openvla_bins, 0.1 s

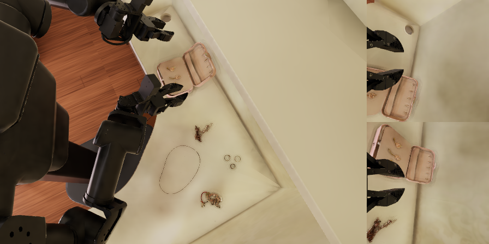R -6 -110 842, 73 -31 61, 55 80 -25, 28. L -63 -338 843, 56 -22 80, 62 75 -23, 44. Camera 876, 0 -28 -96

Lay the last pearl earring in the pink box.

131 136 123 129 133 141 69 128 128 128 128 128 128 106
